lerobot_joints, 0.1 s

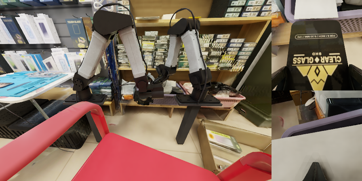R joints 24 123 35 32 -36 -38, 277 -66 306, 17 72 -67, 96 -27 -5, 0. L joints -91 126 53 -11 -49 -81, 118 -29 316, 75 -9 -66, -13 -99 -1, 75. Camera -393 12 669, 87 3 -50, 3 -100 -1
{"right_j1.pos": 24.3, "right_j2.pos": 123.4, "right_j3.pos": 35.0, "right_j4.pos": 32.0, "right_j5.pos": -35.8, "right_j6.pos": -37.5, "right_grip.pos": 0, "left_j1.pos": -91.2, "left_j2.pos": 126.0, "left_j3.pos": 53.2, "left_j4.pos": -10.6, "left_j5.pos": -48.5, "left_j6.pos": -80.9, "left_grip.pos": 76}

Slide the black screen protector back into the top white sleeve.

{"right_j1.pos": 24.7, "right_j2.pos": 125.0, "right_j3.pos": 33.9, "right_j4.pos": 29.6, "right_j5.pos": -32.5, "right_j6.pos": -37.4, "right_grip.pos": 0, "left_j1.pos": -90.2, "left_j2.pos": 127.3, "left_j3.pos": 52.1, "left_j4.pos": -9.3, "left_j5.pos": -49.8, "left_j6.pos": -79.1, "left_grip.pos": 66}
